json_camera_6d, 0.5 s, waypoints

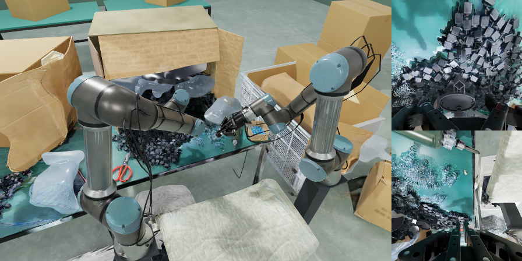R 117 18 1303, -78 54 33, 19 70 -69, 10. L -153 -13 1376, -30 45 84, -90 15 -40, 87. Camera 1005, 0 -75 -66
{"right": {"position": [0.117, 0.018, 1.303], "rotation": [0.600, 0.478, 0.642, 0.188, 0.696, -0.693], "gripper": 0.010}, "left": {"position": [-0.153, -0.013, 1.376], "rotation": [0.303, 0.883, -0.360, -0.904, 0.146, -0.402], "gripper": 0.087}}

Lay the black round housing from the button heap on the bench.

{"right": {"position": [0.118, 0.018, 1.304], "rotation": [0.600, 0.478, 0.642, 0.188, 0.696, -0.693], "gripper": 0.000}, "left": {"position": [-0.148, -0.007, 1.381], "rotation": [0.302, 0.884, -0.358, -0.903, 0.145, -0.404], "gripper": 0.087}}
